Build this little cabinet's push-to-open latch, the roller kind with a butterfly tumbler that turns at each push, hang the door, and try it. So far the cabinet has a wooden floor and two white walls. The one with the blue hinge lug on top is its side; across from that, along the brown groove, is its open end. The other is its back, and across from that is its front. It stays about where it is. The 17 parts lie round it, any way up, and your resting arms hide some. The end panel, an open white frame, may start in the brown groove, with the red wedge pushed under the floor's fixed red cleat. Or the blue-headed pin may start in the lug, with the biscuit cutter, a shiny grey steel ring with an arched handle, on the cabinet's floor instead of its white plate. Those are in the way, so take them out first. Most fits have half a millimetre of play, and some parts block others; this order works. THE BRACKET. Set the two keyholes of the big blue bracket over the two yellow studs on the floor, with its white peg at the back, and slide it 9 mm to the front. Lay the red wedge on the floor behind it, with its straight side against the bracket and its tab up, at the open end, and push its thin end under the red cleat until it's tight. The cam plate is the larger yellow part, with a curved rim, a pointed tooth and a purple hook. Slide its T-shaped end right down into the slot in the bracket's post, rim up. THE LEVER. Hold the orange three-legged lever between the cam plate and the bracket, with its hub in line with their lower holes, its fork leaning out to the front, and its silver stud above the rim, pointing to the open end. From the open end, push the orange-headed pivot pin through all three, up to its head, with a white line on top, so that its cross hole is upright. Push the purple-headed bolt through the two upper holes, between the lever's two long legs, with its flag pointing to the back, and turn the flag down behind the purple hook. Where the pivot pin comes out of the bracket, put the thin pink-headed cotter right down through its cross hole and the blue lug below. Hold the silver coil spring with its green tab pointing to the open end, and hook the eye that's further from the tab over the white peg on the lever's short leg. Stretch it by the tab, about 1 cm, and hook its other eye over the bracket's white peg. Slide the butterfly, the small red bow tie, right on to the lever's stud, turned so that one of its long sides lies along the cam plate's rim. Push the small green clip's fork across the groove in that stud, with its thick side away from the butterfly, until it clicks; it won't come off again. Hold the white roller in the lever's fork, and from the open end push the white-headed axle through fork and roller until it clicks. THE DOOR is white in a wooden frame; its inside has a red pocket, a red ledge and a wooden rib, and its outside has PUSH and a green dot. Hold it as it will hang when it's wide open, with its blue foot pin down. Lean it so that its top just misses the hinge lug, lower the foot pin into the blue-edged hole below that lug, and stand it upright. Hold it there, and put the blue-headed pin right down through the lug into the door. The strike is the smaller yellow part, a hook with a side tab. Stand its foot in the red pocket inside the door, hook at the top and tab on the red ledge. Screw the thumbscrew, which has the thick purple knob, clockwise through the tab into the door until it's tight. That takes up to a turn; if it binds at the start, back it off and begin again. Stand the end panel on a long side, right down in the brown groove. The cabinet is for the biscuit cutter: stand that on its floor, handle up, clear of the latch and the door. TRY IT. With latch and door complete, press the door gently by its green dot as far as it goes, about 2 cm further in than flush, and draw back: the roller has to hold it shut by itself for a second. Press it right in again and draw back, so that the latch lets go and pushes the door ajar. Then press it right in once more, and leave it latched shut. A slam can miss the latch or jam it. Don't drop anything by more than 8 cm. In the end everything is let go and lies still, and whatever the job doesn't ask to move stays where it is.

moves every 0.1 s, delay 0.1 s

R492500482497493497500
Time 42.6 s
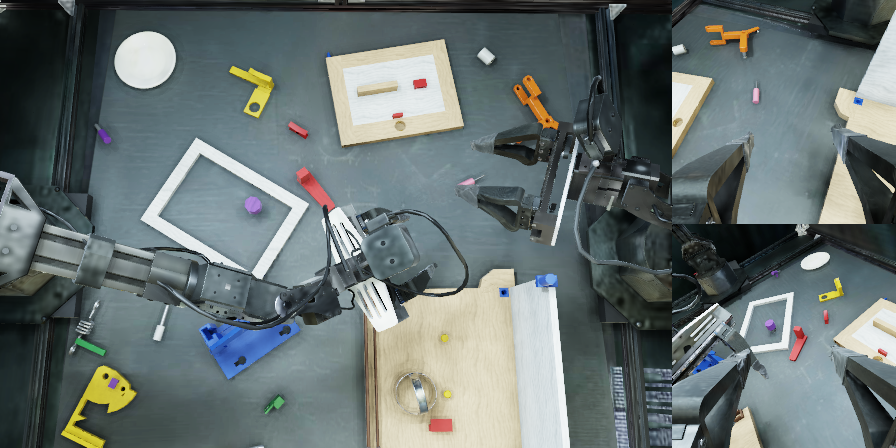C578 R539656303409528530538534586061 L529679284577551539544503410062

R485499465495486494500
R480496445494478491495
R478493435494474490495
R484492430493473489490
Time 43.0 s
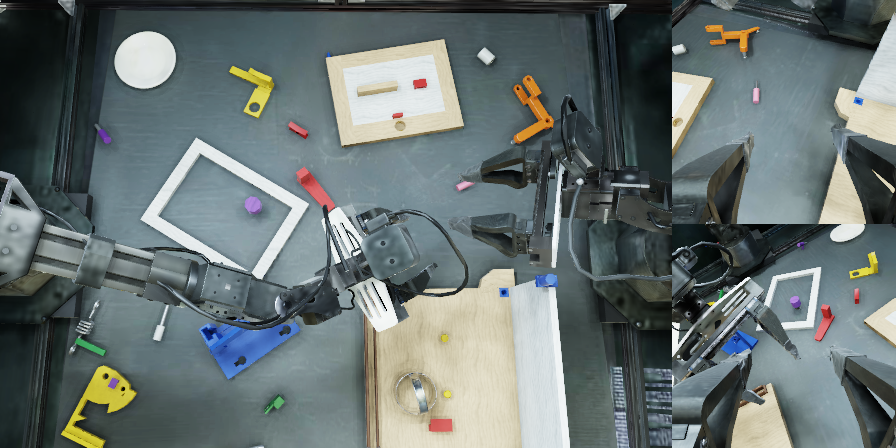C578 R535657287409540507523537590057 L529679284577551539544503410062

R489491428493473489492
R497491428491475487492
R503490428489477485495
R512491431487481480493
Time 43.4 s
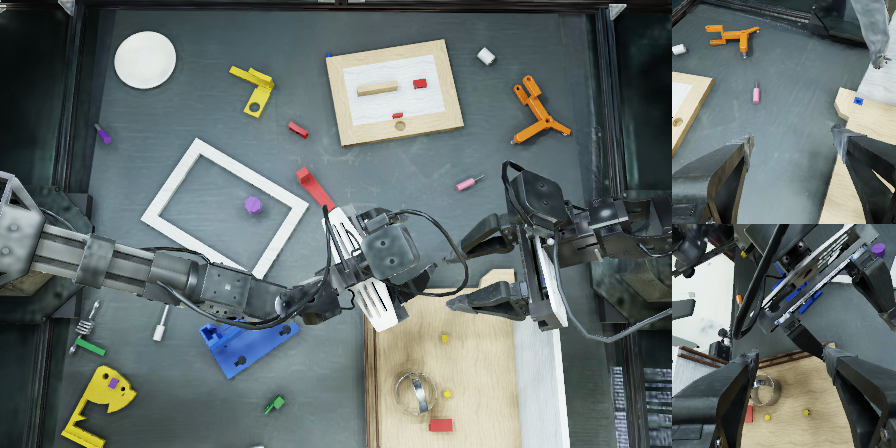C578 R533656266417552479505544590047 L529679284577551539544503410062

R519491431486484476495
R529492436488490469494 L497514492498506507495
R536493440491494464500 L494527484497511514495
R543492451499501462493 L498532468492520514490
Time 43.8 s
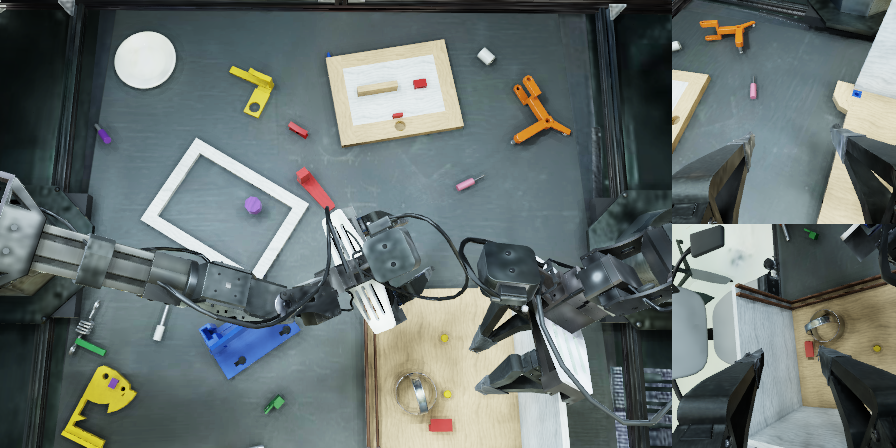C578 R542656242444571457511558581040 L529682282576555535539505408060

R547491461505507460495 L504532459487525512491
R547486475513514465500 L517516453483527500490
R544483487519519468500 L528499451479526489492
R538477497523525477500 L529484458481523485490
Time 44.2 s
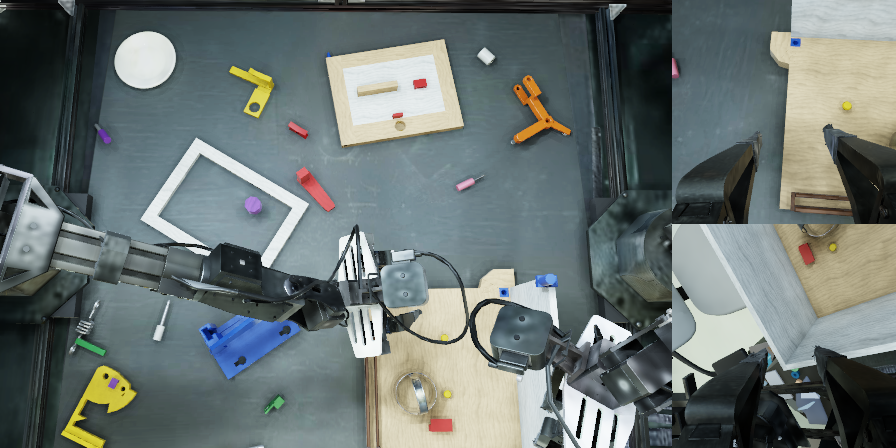C578 R561654229485595471553532578034 L531693265576565498504492400046

R522482501517517489500 L525476474487516483491
R519479504518518493500 L529466478487515476495
R516477507518522495500 L535451490489509467492
R518475507519523497500 L539440506491503462493
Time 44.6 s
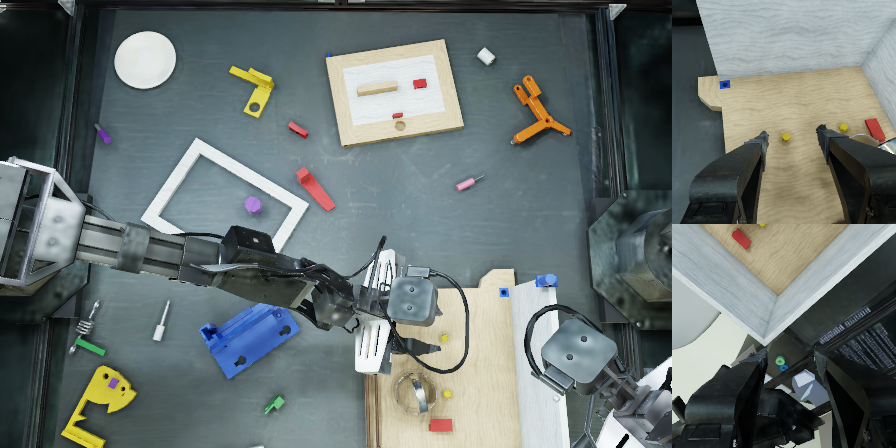C578 R569648231496600498577504564034 L539686254585544471476483404036

R510481504511513500500 L534442530499492465500
R504488502505504502500 L530446545505485468500
R499492501 L522457547506482475500
R499494500 L515465544505483481500
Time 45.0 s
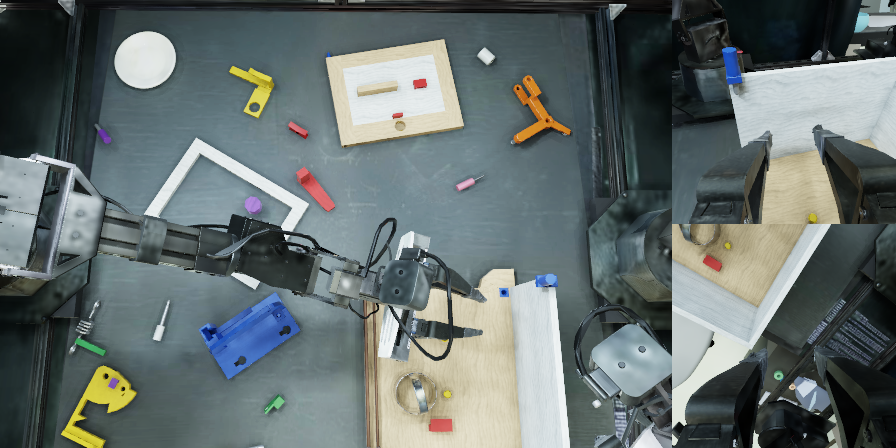C578 R572645232498600509583497556034 L549671264598511482482497402032

R499495499 L509477530503489488500
R500494499 L506483517500494493500
R499494499 L504486509499497496500
R500495499 L503489506499498497500
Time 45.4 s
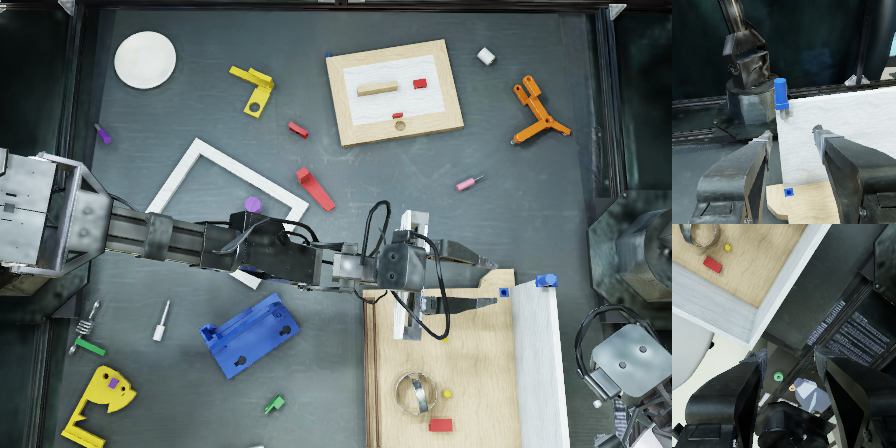C578 R572645232498600510583497556034 L550668270599505490490501400032

R500495499 L503489506499498497500
R500495499 L503489505499499497500
R499495499 L503489505500499497500
R499494499 L503488505500499496500
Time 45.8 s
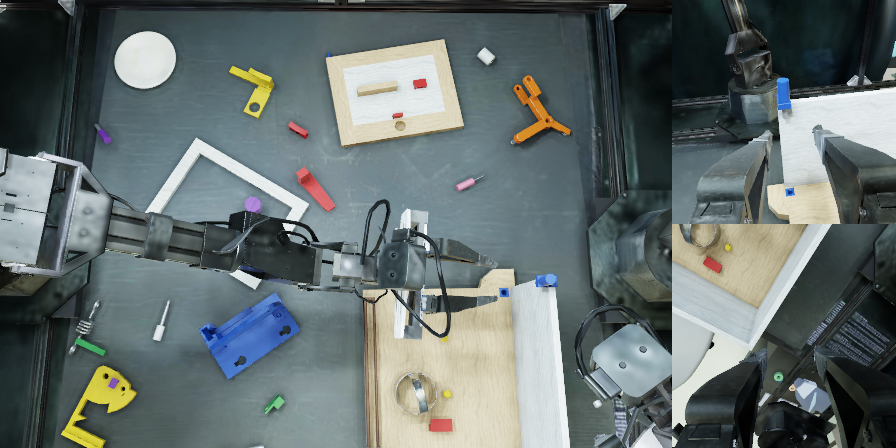C578 R572645232497599510583497556034 L550668270599505491491501400032

R500495499 L503489505500499497500
R499495499 L503489505500499497500
R500496500 L503489505500499497500
R500496500 L503489505500499497500
R500496500 L503489504500499497500
R500496499 L503489504500499497500
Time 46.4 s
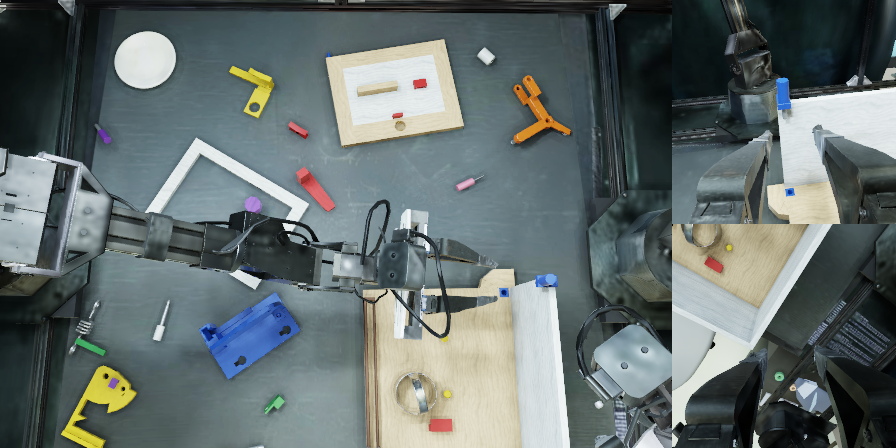C578 R572645232497600510583497556034 L550668270599504491491501400032

R500496499 L503490504499499497500
R500496500 L503490504499499497500
R499496499 L502491504
R500496499 L502492505
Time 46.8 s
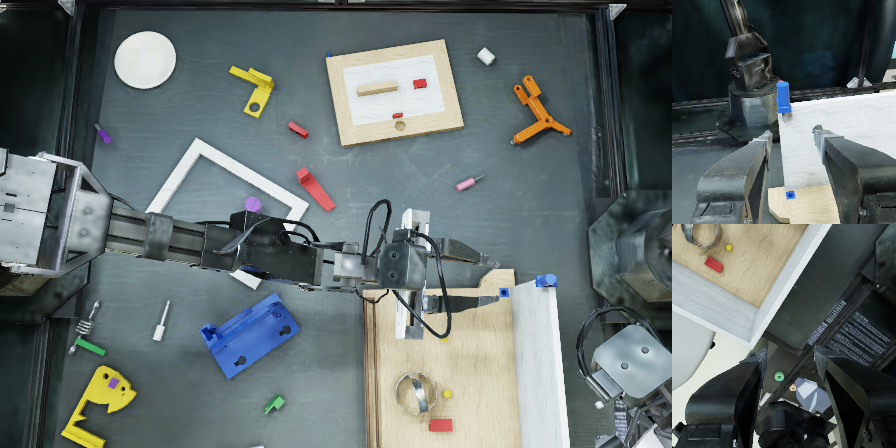C578 R572645232497600510583497556034 L551667270599504491491501400032

R500496499 L502492505
R500497500 L502493505
R500497500 L502493504
R500497500 L502494504
R500497499 L502494504
R500496499 L502494504
R499496500 L501495504
R500497500 L501494504
R499497500 L501496503
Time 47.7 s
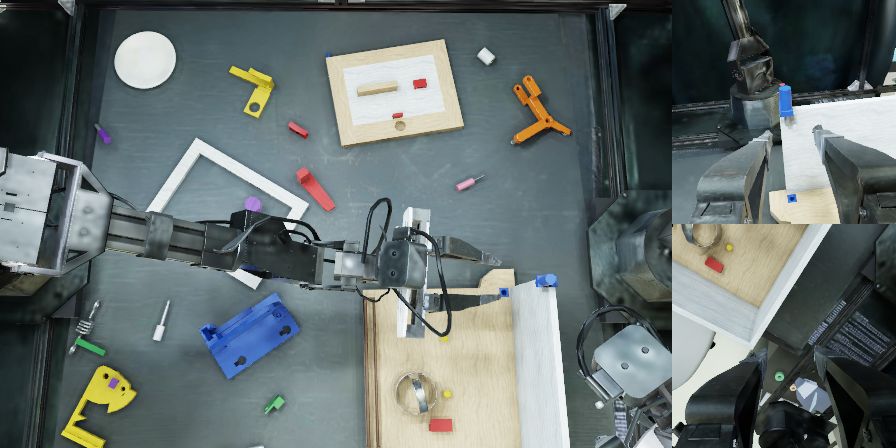C578 R572645232497600509583497556034 L551666271600503491491501400032

R500496499 L501496502
R500496500 L501496502
R500497499 L509495501
R500496500 L515497501
R499496499 L513499500
R500497500 L512501499
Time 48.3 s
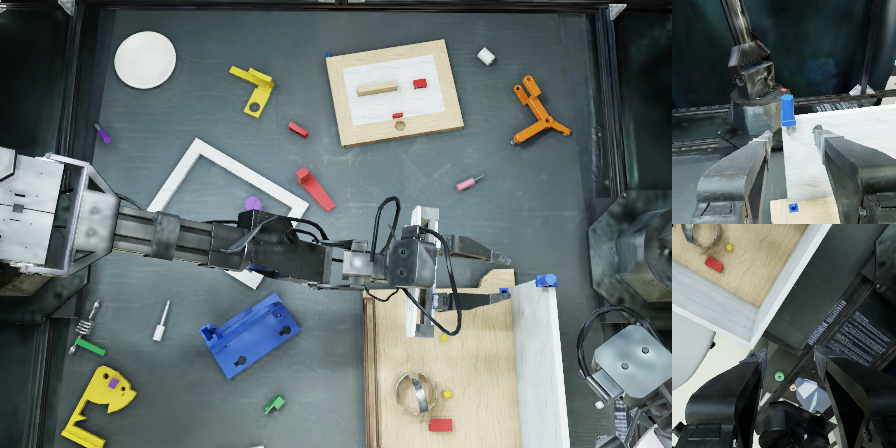C578 R572645232497600509583497556034 L554665271600501491491501400032

R500496500 L512500500
R500496500 L511500501
R500496500 L509499501
R500497500 L509500500
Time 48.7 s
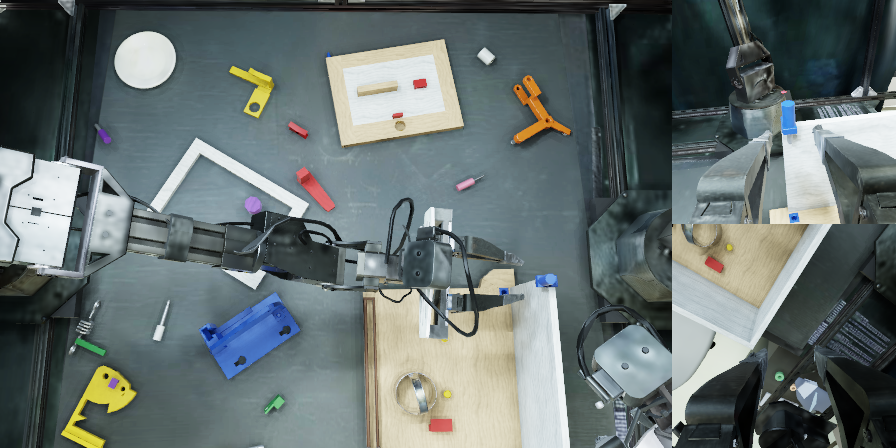C578 R572645232497600509583497556034 L558665271600502491491501400032

R500496500 L509499501
R500496500 L509500500
R500496500 L508500500
R500497500 L505499500
